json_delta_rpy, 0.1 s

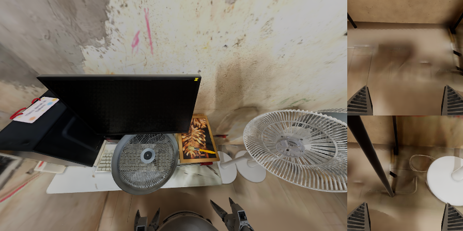R 432 -234 -183, 50 0 -87, 0 -100 0, 119. L 422 238 -181, 49 1 -87, -2 -100 -2, 119. Base. Camera 544 101 665, 58 -7 -81, -8 -100 3

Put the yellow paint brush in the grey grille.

{"left": {"grip": 1.00}, "base": {"forward": 0.7, "left": 0.2, "turn_left": 0.0}}
